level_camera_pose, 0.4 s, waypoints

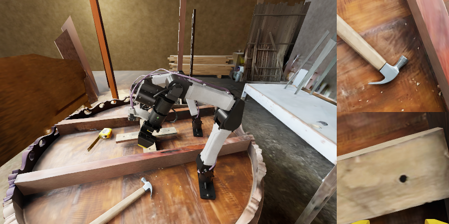R -177 514 934, -17 99 2, 2 -2 100, 32. L -90 358 452, -47 88 3, 9 1 100, 94. Camera 663, 0 48 88, 100 0 0
R456629484483599502502498600032 L477589363453588503509501600094

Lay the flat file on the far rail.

R463629522482598499502502600033
